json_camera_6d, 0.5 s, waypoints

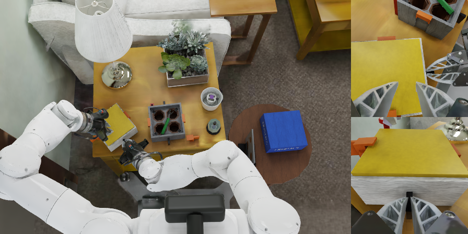R -217 115 1440, -51 -39 77, 77 -60 21, 9. L -277 49 1367, 39 16 91, 55 75 -37, 25. Camera 1423, -1 -35 -94
{"right": {"position": [-0.217, 0.115, 1.440], "rotation": [-0.375, -0.703, -0.605, 0.774, -0.596, 0.212], "gripper": 0.009}, "left": {"position": [-0.277, 0.049, 1.367], "rotation": [0.738, -0.642, -0.209, 0.548, 0.751, -0.369], "gripper": 0.025}}

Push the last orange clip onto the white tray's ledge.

{"right": {"position": [-0.217, 0.115, 1.440], "rotation": [-0.375, -0.703, -0.605, 0.774, -0.596, 0.212], "gripper": 0.000}, "left": {"position": [-0.218, 0.030, 1.370], "rotation": [0.758, -0.602, -0.251, 0.475, 0.773, -0.421], "gripper": 0.026}}
